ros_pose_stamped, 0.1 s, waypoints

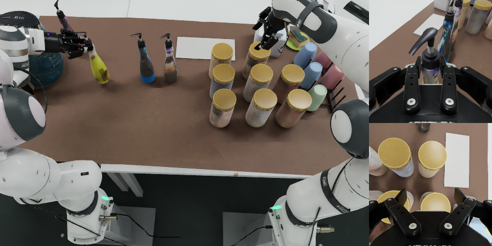R 581 -221 261, 11 42 -90, 99 4 13, 88. L 527 418 254, 40 -78 -48, -89 -46 0, 34. Camera -196 18 1077, 44 2 -90, 5 -100 0
right_pose: {position: {x: 0.5806, y: -0.2207, z: 0.2613}, orientation: {x: -0.667, y: -0.712, z: -0.194, w: 0.107}}
right_gripper: {position: 0.0876}
left_pose: {position: {x: 0.5271, y: 0.4184, z: 0.2540}, orientation: {x: 0.736, y: -0.446, z: 0.435, w: 0.265}}
left_gripper: {position: 0.0344}

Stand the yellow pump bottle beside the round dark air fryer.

right_pose: {position: {x: 0.5805, y: -0.2208, z: 0.2613}, orientation: {x: -0.667, y: -0.712, z: -0.193, w: 0.104}}
left_pose: {position: {x: 0.4972, y: 0.4586, z: 0.2607}, orientation: {x: 0.754, y: -0.409, z: 0.452, w: 0.245}}
left_gripper: {position: 0.0000}
